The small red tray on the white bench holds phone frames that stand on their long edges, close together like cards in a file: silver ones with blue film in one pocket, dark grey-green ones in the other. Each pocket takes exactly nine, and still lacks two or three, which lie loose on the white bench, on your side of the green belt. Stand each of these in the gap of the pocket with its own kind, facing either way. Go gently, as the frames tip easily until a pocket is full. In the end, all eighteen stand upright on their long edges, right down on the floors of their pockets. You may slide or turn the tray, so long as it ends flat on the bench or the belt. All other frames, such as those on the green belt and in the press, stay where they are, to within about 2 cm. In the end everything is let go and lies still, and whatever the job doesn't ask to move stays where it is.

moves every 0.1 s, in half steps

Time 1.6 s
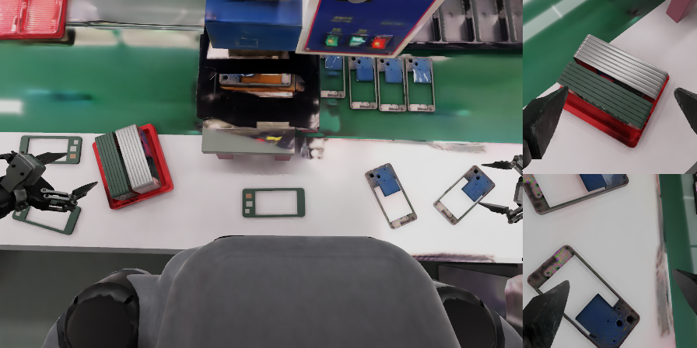C579 R624692283459588525490468594089e629615178 L405667287540577550576503435088e391624162

R506530475491458461500 Le504442494
R506530475491456461500 L498504496
R504530476491456463500e509482517
R504532476491456463500e509482515
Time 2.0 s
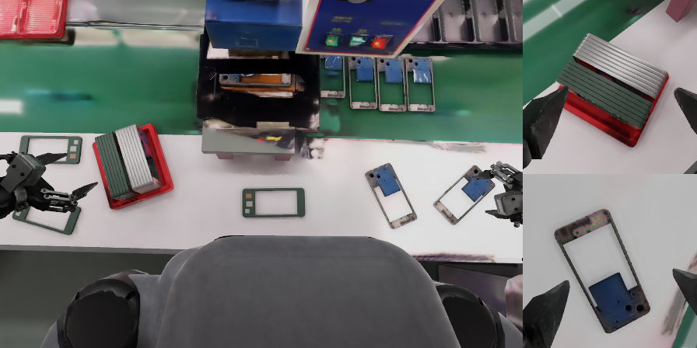C579 R628699278482598509454483587089e631613181 L405667286540577549576503435088e392618162

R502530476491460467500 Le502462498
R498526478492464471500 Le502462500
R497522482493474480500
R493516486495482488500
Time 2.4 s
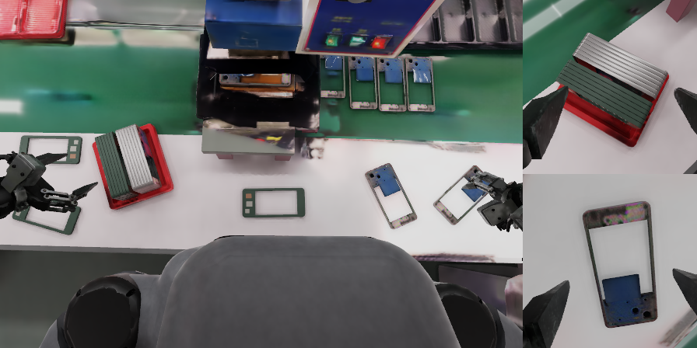C579 R629703275500600502434498575089e632612183 L405667286540577549576502435088e392615161

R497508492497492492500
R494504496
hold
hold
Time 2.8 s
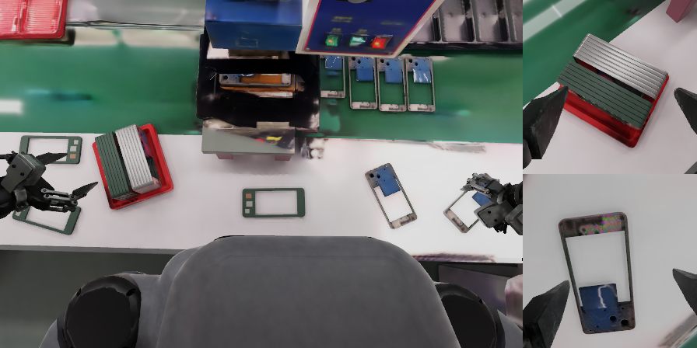C579 R628704274502600502432500574089e632612183 L405667287540577550576503435088e392614161

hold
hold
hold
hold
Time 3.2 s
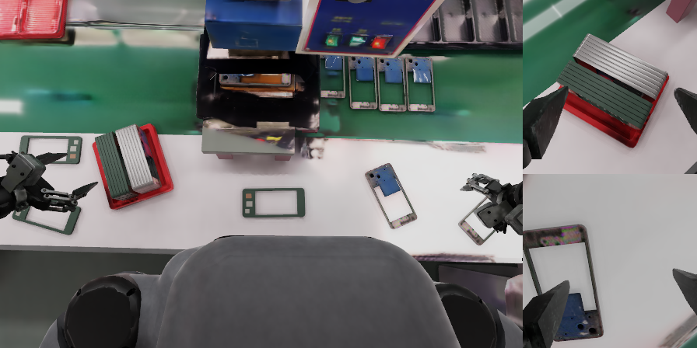C579 R628704274502600502432500574089e632612183 L405667287540577550576503435088e392614161

hold
hold
R513508487 L508498501502504500460
R524514476 L514496501504508500460
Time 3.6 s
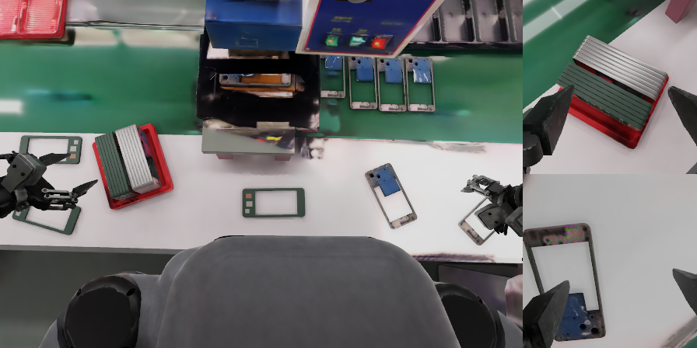C579 R630705273503600502432501573089e631612182 L405667287541577550575503433070e392614161

R547528452 L534492499508518499460
R562538437 L550490498512526499468
R550544444 L566488499514534501480
R528544466 L572488499516538501489
